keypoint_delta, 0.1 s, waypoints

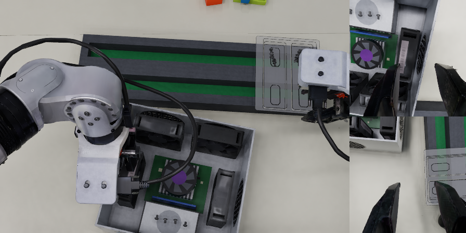R 194 575 230, -46 89 6, 13 0 99, 38. L -85 598 143, 0 97 -24, -100 2 5, 37. Camera 721, 0 94 34, 100 0 0

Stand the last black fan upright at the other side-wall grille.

R499500500501500505500500496 L482495506513499487504498500
